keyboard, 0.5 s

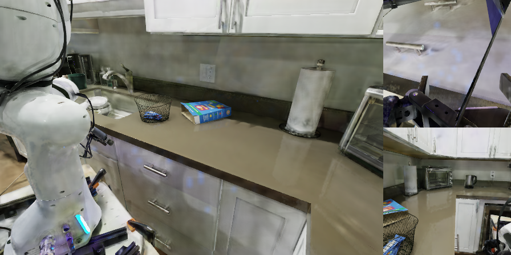R -363 453 724, 66 74 13, -62 43 66, 88. Camera 430, 1 44 90, 100 -2 0

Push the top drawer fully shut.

> x1
